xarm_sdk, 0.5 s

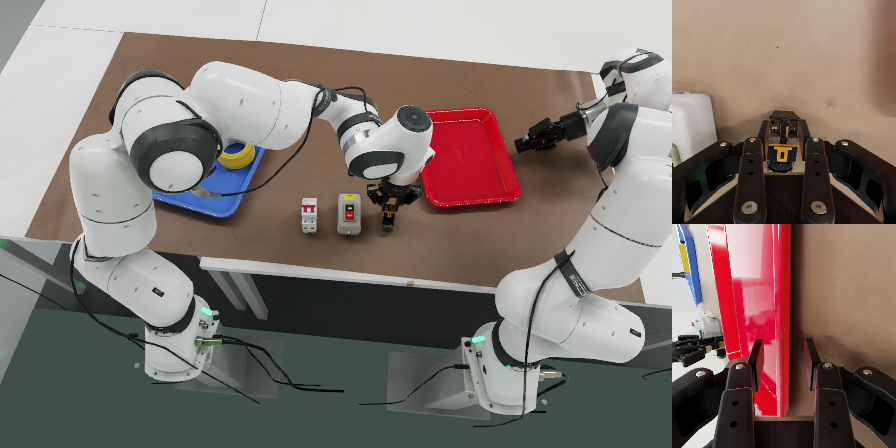R 548 -466 47, -17 83 -53, 11 -52 -85, 35. L 310 -99 41, 0 0 -100, 7 -100 0, 32. Camera -235 9 988, 45 3 -89, 10 -100 2
right.set_servo_cartesian([548.0, -465.9, 46.5, -122.0, 0.0, 11.4])
right.set_gripper_position(339)
left.set_servo_cartesian([310.4, -99.1, 41.3, 179.9, 0.2, 4.2])
left.set_gripper_position(305)

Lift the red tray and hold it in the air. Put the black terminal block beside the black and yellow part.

right.set_servo_cartesian([547.8, -465.8, 46.9, -122.1, -0.1, 11.4])
right.set_gripper_position(345)
left.set_servo_cartesian([309.8, -95.9, 39.8, 179.9, 0.2, 4.4])
left.set_gripper_position(503)
